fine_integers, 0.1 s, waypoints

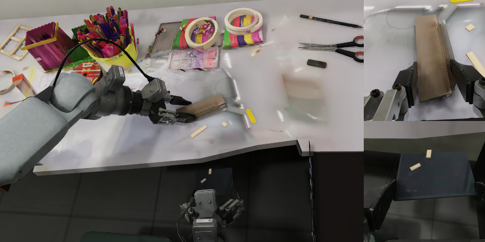R 470 -32 -33, 79 9 -60, 12 -99 0, 91. L 659 36 16, 27 -68 -68, -93 -37 1, 38. Camera 146 -198 851, 48 25 -84, 12 -97 -22
47014,-3243,-3267,-27596,-1696,-13815,9061,65900,3610,1550,20953,-14080,9023,3824

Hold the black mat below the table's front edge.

46854,-3229,-3744,-27585,-1722,-13760,7998,65582,3504,1086,20980,-14053,8892,2407
